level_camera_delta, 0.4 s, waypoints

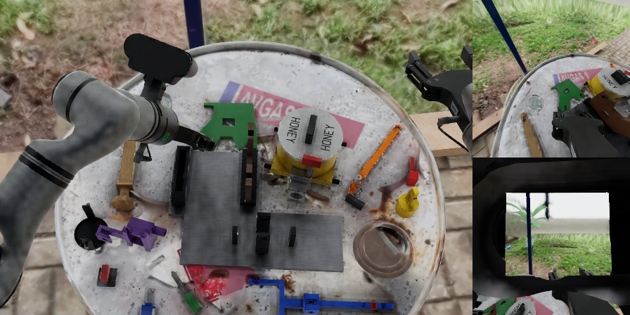R 273 592 501, -12 25 96, 99 -2 13, 66. L -68 791 510, 27 86 43, 85 0 -53, 41. Camera 846, 0 86 51, 100 0 0

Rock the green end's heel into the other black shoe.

L518538523500501500513
